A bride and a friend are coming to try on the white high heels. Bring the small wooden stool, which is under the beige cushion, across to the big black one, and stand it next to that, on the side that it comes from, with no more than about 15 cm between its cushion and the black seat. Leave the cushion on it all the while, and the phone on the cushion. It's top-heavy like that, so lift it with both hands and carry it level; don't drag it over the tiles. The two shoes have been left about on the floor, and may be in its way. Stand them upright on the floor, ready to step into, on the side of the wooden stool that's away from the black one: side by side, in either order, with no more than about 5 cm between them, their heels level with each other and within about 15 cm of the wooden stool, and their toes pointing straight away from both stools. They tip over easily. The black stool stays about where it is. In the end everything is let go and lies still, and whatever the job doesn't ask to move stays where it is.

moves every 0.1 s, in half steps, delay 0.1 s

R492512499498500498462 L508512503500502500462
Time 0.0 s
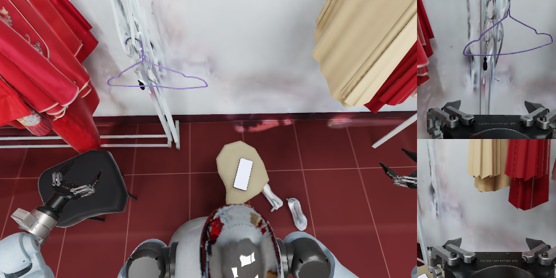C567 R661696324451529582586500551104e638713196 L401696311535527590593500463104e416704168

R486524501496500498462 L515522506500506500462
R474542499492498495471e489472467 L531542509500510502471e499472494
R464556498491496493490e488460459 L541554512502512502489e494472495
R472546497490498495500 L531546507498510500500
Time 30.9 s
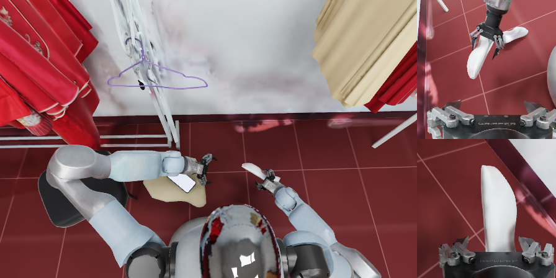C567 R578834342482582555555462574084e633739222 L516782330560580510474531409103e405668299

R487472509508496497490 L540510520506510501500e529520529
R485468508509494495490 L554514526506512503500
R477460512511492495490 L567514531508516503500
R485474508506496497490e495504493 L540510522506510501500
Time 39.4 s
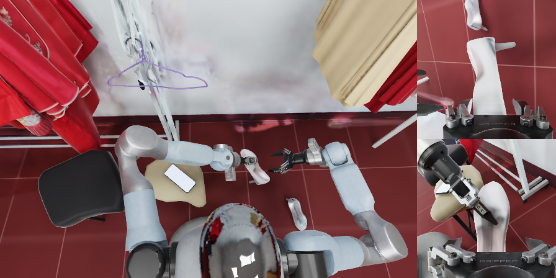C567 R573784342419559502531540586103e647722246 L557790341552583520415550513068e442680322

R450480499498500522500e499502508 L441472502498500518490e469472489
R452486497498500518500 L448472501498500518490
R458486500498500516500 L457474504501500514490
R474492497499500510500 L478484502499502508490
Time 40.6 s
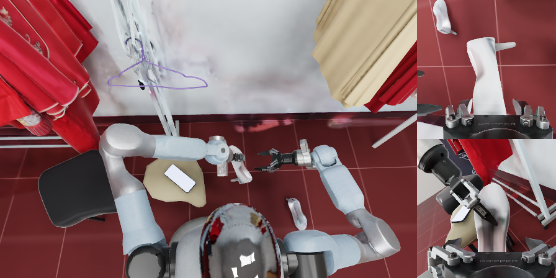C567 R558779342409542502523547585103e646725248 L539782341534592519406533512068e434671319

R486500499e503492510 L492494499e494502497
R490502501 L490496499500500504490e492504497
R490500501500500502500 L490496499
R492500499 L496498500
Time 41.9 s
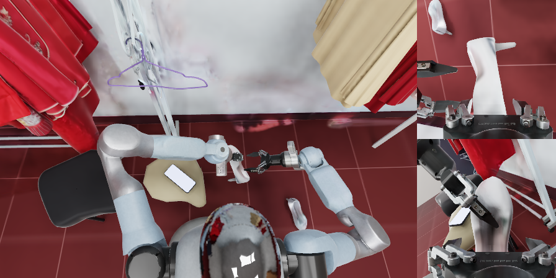C567 R543785342408540501522548585103e641731251 L537781341532593519405530512068e433670318

R455518505
R454516499
R468512499e493506509
R484504502502500498460e501498506
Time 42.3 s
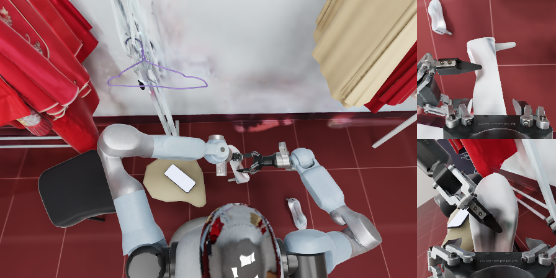C567 R537788342408540501522548585103e639735252 L537781341532593519405530512068e433670318

R494500499500500498460
R500498500500500500460
R500498500500500500460
R500498500500500500460
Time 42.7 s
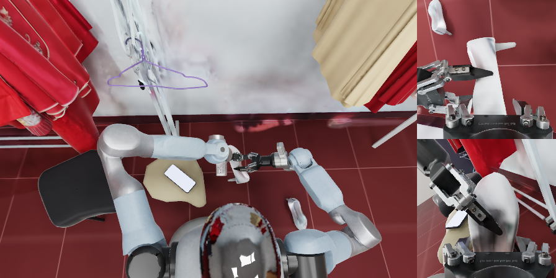C567 R535789343409541501523548585076e639735253 L537781341532593519405530512068e433670318

R500498500500500500460
L500498500500500500536
L498496500500500500536
R504512502 L498496500500500500532e494510499
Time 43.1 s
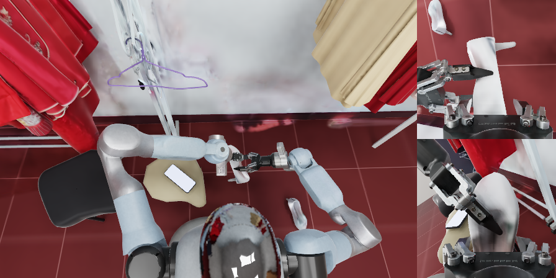C567 R535789342409541501523548585076e638735253 L537780341532593519405530512080e433670318

R510524505 L498500498500500502514e494514499
R517548510 L501502494
R520562516 L503502494
R515544512 L500502496
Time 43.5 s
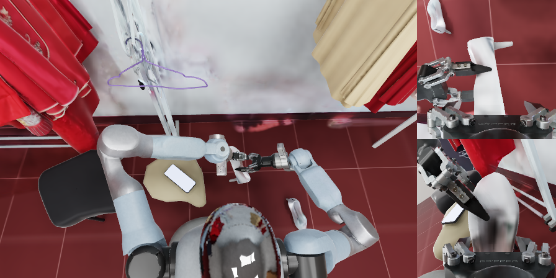C567 R538797344409541501522547585076e637737254 L537780342531593519405530512103e433672318

R515544512494506497490 L500502496
R516554516490510497490 L500502496
R511544509492508497490
R507530507488510497490
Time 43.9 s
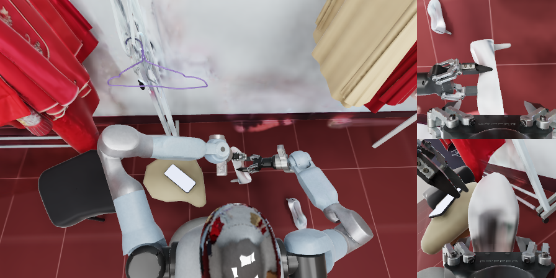C567 R541805346410542503527551582076e635739255 L537780341531593519405529512103e433672318

R503530506483516494490
R500530502477524494490
R494520497474524495490
R490514497474524495490
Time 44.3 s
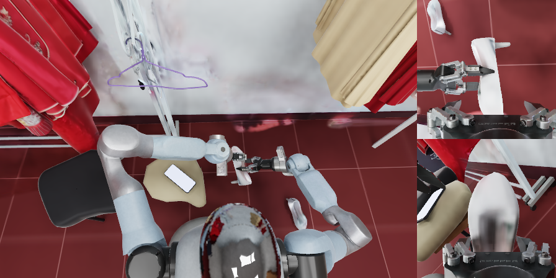C567 R543812347413548509540560569076e634740253 L537780341531593519405529512103e433672318

R492516501474526495490
R492514499476526496490e508494483
R492516499476528496490e509492487 Le492510499
R495520493476526496490 Le492510499
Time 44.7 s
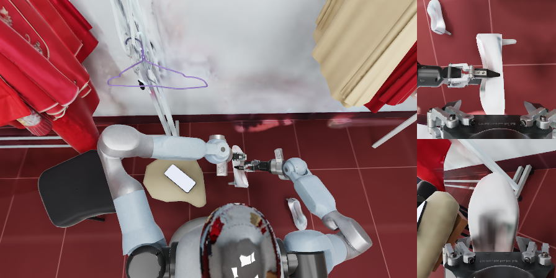C567 R544817347417554517555569547076e634741248 L537780341531593519405529512103e433672318

R491518493478526498490
R490522495478528498490e503496488
R493526493478528498490e499502486
R491534489480530498490
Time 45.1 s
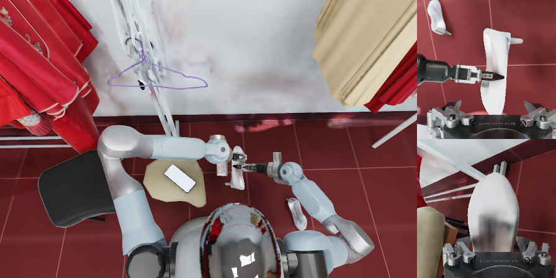C567 R544823346424560526565574519076e634742244 L537780341531593519405529512103e432673318

R489536489480530500490
R487536487480530502490e490510483
R491538491482532500490e497504490
R491542487484532500490
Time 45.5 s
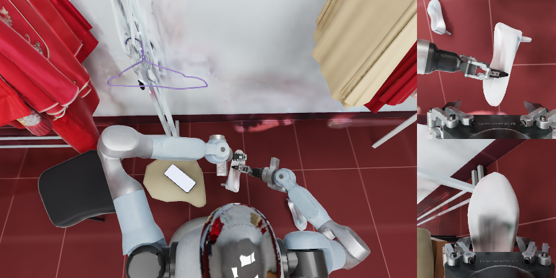C567 R544830344431564533567574495076e631744240 L537780341531593519405529512103e432673318

R485542486484532502490
R488544485484532502490e478520480
R491540491486534503490e478520482
R489542487483534504490
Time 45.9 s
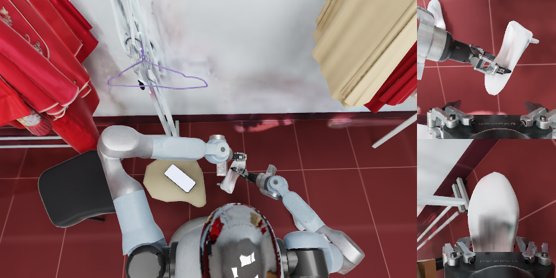C567 R543839342440568541562572471076e627748236 L537780341531593519405529512103e432673318

R486544484483534506490
R495544493484532502490
R498546496482532502490
R500546502482532502490
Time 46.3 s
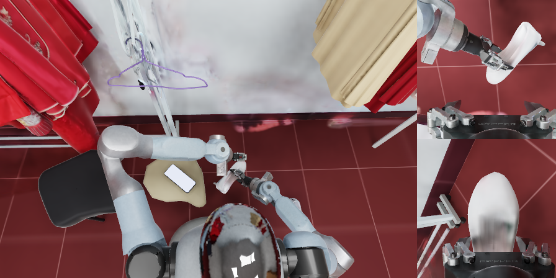C567 R542849339450573547549568446076e618754232 L537780341531593519405529512103e432673318

R502550500480532502490
R502550502480532502490
R501548506482532502490e438532496
R503546508482534502490e434532497
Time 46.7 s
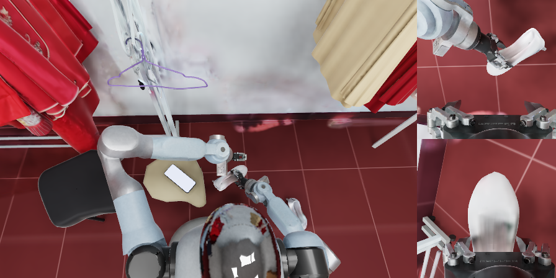C567 R542858337459579546536560429076e610759231 L537780341531593519405529512103e432673318

R503548506482534502490
R504554504484532500490
R501558508488530501490 Le494508497
R499566506490522501490 Le494508497
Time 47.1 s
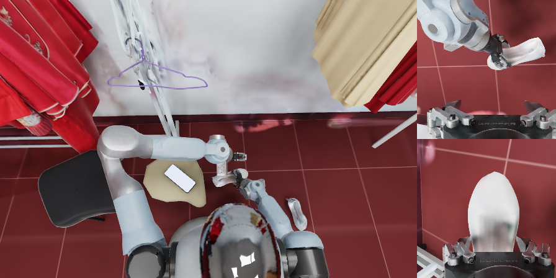C567 R542868338469584545516551416076e598765231 L537780341531593519405529512103e432673318

R499572506492516499490
R501554506496510500490
R499556506e489504533
R499566508e487504543
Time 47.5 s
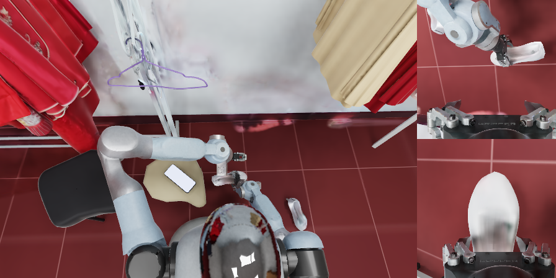C567 R541880339473586544507548412076e590767236 L537780341531593519405529512103e432674318

R500572504498500498490
R498574500
R496568502
R500558500
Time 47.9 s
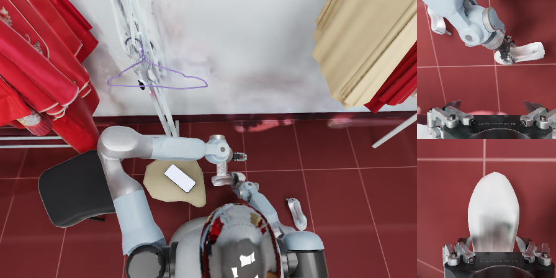C567 R541895340474586545507548412076e585768244 L537780341531593519405529512103e432674318

R500536498
R498528500e499498532
R496526502e498496534
R502526502
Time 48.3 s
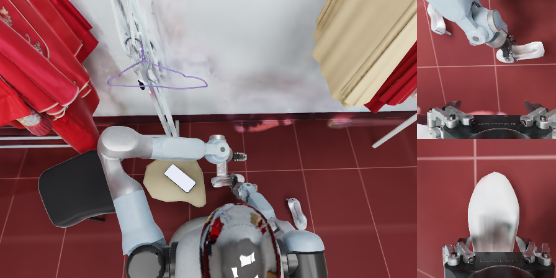C567 R541901340474586544506547412076e582769249 L537780341531593519405529512103e432674318

R502524500
R494516501
R496512502
R496510502
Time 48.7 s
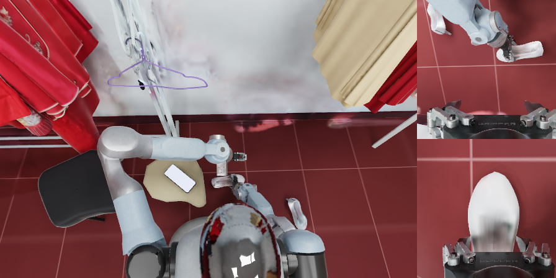C567 R541905340474586544507547412076e581768254 L537780341531593519405529512103e432674318

R496510502e502496522
R496510504e502496522
R502508504
R502508500
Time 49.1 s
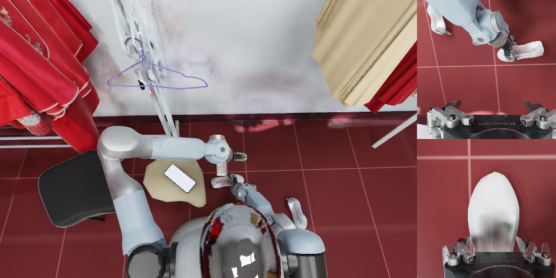C567 R542908340474586544507547412076e580768257 L537780341531593519405529512103e432674318

R494506499
R494502503500500500519
R496500504500500500519
R494498503500500500517
